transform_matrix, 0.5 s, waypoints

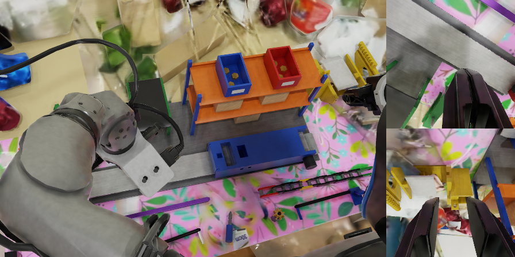R 298 -239 94, 50 5 -86, -7 100 1, 26. L 280 156 62, -1 -11 -99, -45 89 -9, 0. Camera 20 194 715, 40 -21 -89, -28 -95 10
right matrix: -0.862 -0.073 0.502 0.298 -0.056 0.997 0.050 -0.239 -0.504 0.015 -0.864 0.094; gripper: 0.026
left matrix: -0.892 -0.452 -0.008 0.280 -0.449 0.887 -0.109 0.156 0.056 -0.094 -0.994 0.062; gripper: 0.000

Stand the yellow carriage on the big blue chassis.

right matrix: -0.862 -0.072 0.502 0.306 -0.056 0.997 0.047 -0.239 -0.504 0.012 -0.864 0.079; gripper: 0.027
left matrix: -0.892 -0.453 -0.007 0.280 -0.450 0.887 -0.108 0.156 0.055 -0.093 -0.994 0.062
